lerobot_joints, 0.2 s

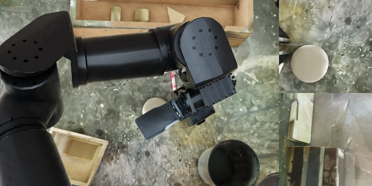R joints 0 -9 0 -117 -9 42 5, 565 -226 113, 95 16 -28, 16 -99 -2, 107. L joints -67 23 -90 -100 -43 -73 -72, 283 29 15, 1 0 -100, 88 47 1, 17. Camera 154 192 842, 20 -7 -98, -1 -100 7
{"right_j1.pos": -0.4, "right_j2.pos": -8.6, "right_j3.pos": -0.4, "right_j4.pos": -117.3, "right_j5.pos": -9.3, "right_j6.pos": 42.2, "right_j7.pos": 5.1, "right_grip.pos": 100, "left_j1.pos": -66.6, "left_j2.pos": 23.3, "left_j3.pos": -89.7, "left_j4.pos": -100.0, "left_j5.pos": -42.6, "left_j6.pos": -72.9, "left_j7.pos": -71.9, "left_grip.pos": 16}

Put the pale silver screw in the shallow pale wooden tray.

{"right_j1.pos": -0.4, "right_j2.pos": -8.6, "right_j3.pos": -0.4, "right_j4.pos": -117.3, "right_j5.pos": -9.3, "right_j6.pos": 42.2, "right_j7.pos": 5.1, "right_grip.pos": 100, "left_j1.pos": -66.7, "left_j2.pos": 23.2, "left_j3.pos": -90.0, "left_j4.pos": -100.0, "left_j5.pos": -42.1, "left_j6.pos": -72.5, "left_j7.pos": -72.2, "left_grip.pos": 16}
